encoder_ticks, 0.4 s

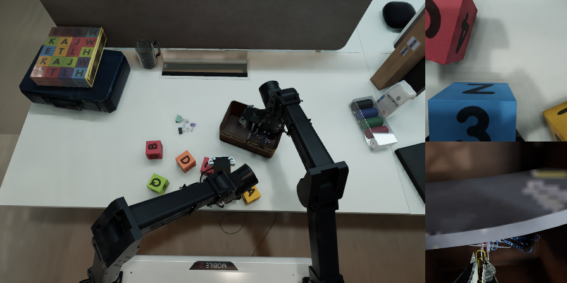R joints 16 139 131 -75 1 -48, 479 -175 58, 7 1 -100, 89 -45 6, 6. L joints -56 116 87 -50 -19 -56, 281 -18 54, 32 3 -95, 4 -100 -1, 43. Camera 55 -1 895, 42 2 -91, 3 -100 0
2225,3629,3534,1189,2062,1496,6,1408,3365,3040,1473,1834,1411,43

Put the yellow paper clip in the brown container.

2224,3630,3505,1221,2061,1482,0,1406,3380,3024,1503,1826,1405,39
